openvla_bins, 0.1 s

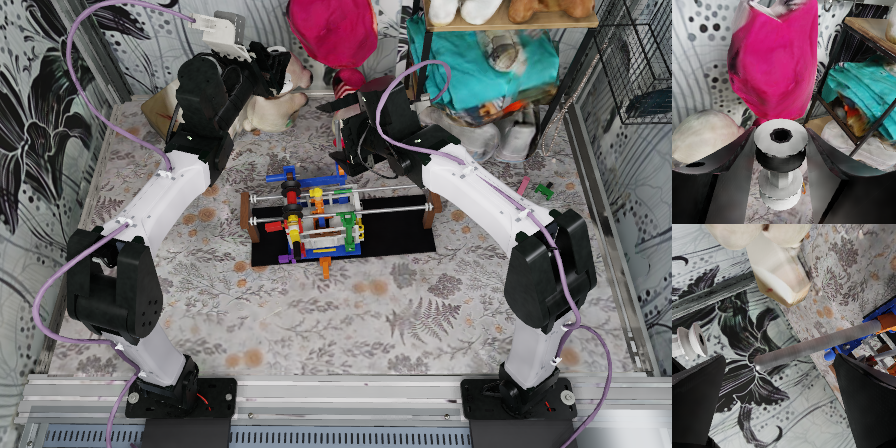R -8 -173 908, -43 -34 84, 25 85 47, 89. L -107 -298 856, 43 -84 33, 87 29 -40, 40. Camera 963, -3 -49 -87

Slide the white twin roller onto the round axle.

128 128 129 128 128 128 255 128 128 128 128 128 128 0
